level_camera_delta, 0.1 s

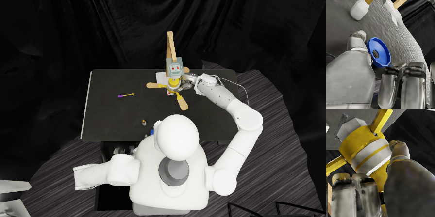R 84 1014 538, -68 72 -14, 18 -2 -98, 76, tips -52 -59 203, -50 -149 201, -17 -80 100, 3 -81 93, 21 -87 83. L -59 1219 247, 5 -1 100, 100 0 -5, 91, tips -49 53 200, -50 161 198, -13 80 100, 8 81 93, 26 87 83. Camera 1275, 1 94 35, 100 -1 0

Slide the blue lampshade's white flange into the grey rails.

R500500500500500500457t500500500 L499501499499500500502t500501500r500500500
